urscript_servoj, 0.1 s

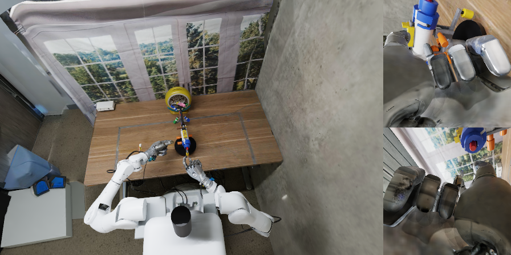R joints -79 -46 -42 -113 -121 -47 -33, 368 -37 198, 98 15 -10, -1 -52 -86, 30, tips -38 -145 238, -36 -184 238, -11 -149 138, 8 -150 135, 27 -154 126. L joints 65 51 4 -130 -75 43 14, 480 59 219, 10 -100 1, 51 5 -86, 28, tips -53 148 233, -52 184 232, -27 152 133, -6 155 129, 17 164 122. Camera -182 -35 1406, 55 -3 -84, -7 -100 -1
servoj([-1.3719, -0.8081, -0.7345, -1.9745, -2.1033, -0.8258, -0.5777]) # right
rq_move(174) # right
set_thumb([-0.038, -0.145, 0.238]) # right
set_index([-0.036, -0.184, 0.238]) # right
set_middle([-0.011, -0.149, 0.138]) # right
set_ring([0.008, -0.150, 0.135]) # right
set_little([0.027, -0.154, 0.126]) # right
servoj([1.1267, 0.8974, 0.0700, -2.2632, -1.3127, 0.7476, 0.2390]) # left
rq_move(181) # left
set_thumb([-0.053, 0.148, 0.233]) # left
set_index([-0.052, 0.184, 0.232]) # left
set_middle([-0.027, 0.152, 0.133]) # left
set_ring([-0.006, 0.155, 0.129]) # left
set_little([0.017, 0.164, 0.122]) # left

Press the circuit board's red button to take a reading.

servoj([-1.3746, -0.8120, -0.7295, -1.9772, -2.1040, -0.8291, -0.5792]) # right
rq_move(167) # right
set_thumb([-0.037, -0.146, 0.238]) # right
set_index([-0.035, -0.183, 0.238]) # right
rq_move(174) # left
set_thumb([-0.053, 0.149, 0.232]) # left
